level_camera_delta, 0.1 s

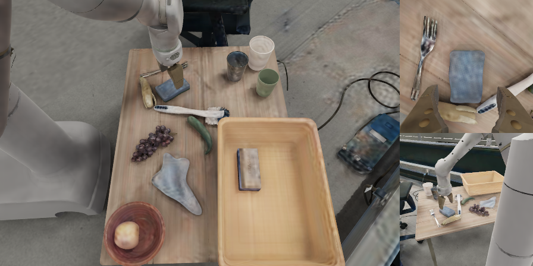R -106 700 585, 0 100 0, 60 0 -80, 102. Camera 774, -1 89 46, 100 1 0

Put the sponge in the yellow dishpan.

R500523500500500500501
